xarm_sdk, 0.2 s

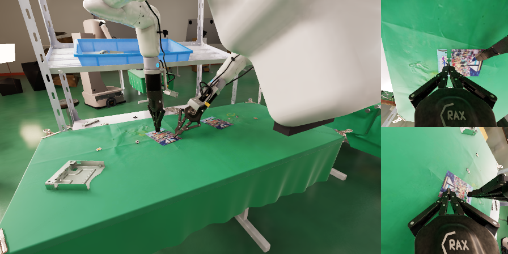R 340 91 15, 2 71 -71, 73 47 50, 0. L 423 140 20, 1 -3 -100, -97 -23 0, 0. Camera -345 385 381, 81 -43 -40, -47 -88 0
right.set_servo_cartesian([340.0, 91.1, 15.2, 144.8, -30.1, 142.7])
right.set_gripper_position(0)
left.set_servo_cartesian([423.3, 140.1, 19.7, -179.8, -1.6, -76.9])
left.set_gripper_position(0)

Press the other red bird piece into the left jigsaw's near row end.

right.set_servo_cartesian([339.9, 91.0, 15.2, 144.8, -30.0, 142.8])
left.set_servo_cartesian([422.2, 136.5, 15.7, -179.9, -1.6, -77.1])
